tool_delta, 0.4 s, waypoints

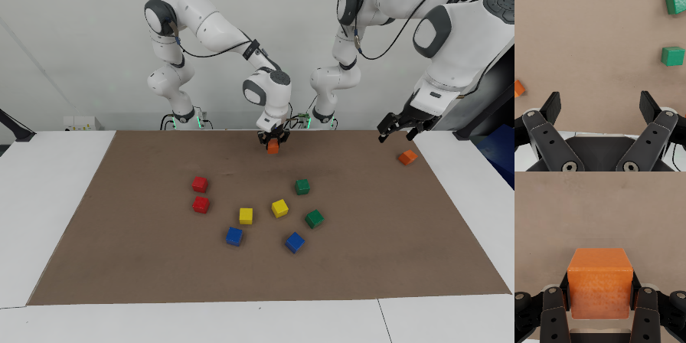R 88 712 654, 2 100 0, -99 2 -11, 50. L 437 457 455, 2 100 5, -100 3 -8, 88. Camera 792, 2 81 58, 100 -2 0

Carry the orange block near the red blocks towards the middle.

R503499501498500500460
